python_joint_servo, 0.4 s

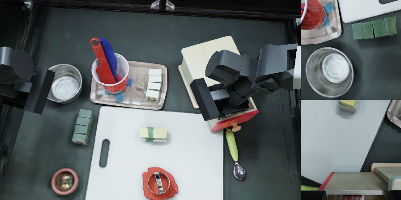R joints -19 84 60 -50 -10 -34, 55 -199 79, -11 30 -95, 93 37 1, 21. L joints 11 57 54 -68 -6 22, 52 309 135, 13 -30 -94, -95 22 -21, 43. Camera -197 -15 796, 35 2 -94, 6 -100 0
right.servo_j([-0.323, 1.468, 1.040, -0.870, -0.181, -0.587])
right.gripper.move(0.021)
left.servo_j([0.195, 0.993, 0.934, -1.191, -0.099, 0.388])
left.gripper.move(0.043)

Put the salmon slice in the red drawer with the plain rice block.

right.servo_j([-0.323, 1.471, 1.045, -0.885, -0.182, -0.588])
right.gripper.move(0.000)
left.gripper.move(0.042)
